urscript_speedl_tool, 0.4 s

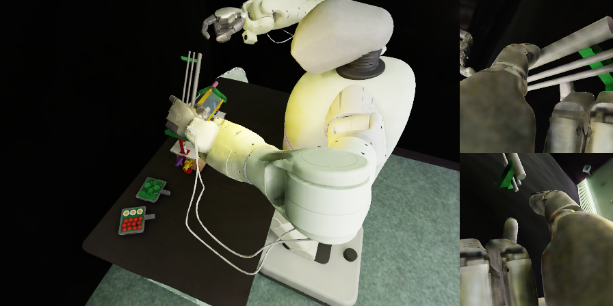R -54 351 798, -39 25 -89, 91 -2 -41, 26, tips -31 -79 199, -28 -109 198, -15 -76 100, 4 -80 92, 22 -87 79. L -130 479 608, 2 48 88, -98 -16 11, 38, tips -36 82 196, -35 130 196, -12 79 98, 5 80 91, 24 86 80. Camera 863, 0 76 65, 100 0 0

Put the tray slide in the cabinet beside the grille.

speedl(in_tool([0.013, 0.106, 0.047, 0.05, -0.10, 0.49]), a=5) # right
rq_move(180) # right
set_thumb([0.000, 0.000, 0.000]) # right
set_index([0.000, 0.000, 0.000]) # right
set_middle([0.000, 0.000, 0.000]) # right
set_ring([0.000, 0.000, 0.000]) # right
set_little([0.000, 0.000, 0.000]) # right
speedl(in_tool([0.000, 0.000, 0.000, 0.00, 0.00, 0.00]), a=5) # left
rq_move(187) # left
set_thumb([0.000, 0.000, 0.000]) # left
set_index([0.000, 0.000, 0.000]) # left
set_middle([0.000, 0.000, 0.000]) # left
set_ring([0.000, 0.000, 0.000]) # left
set_little([0.000, 0.000, 0.000]) # left
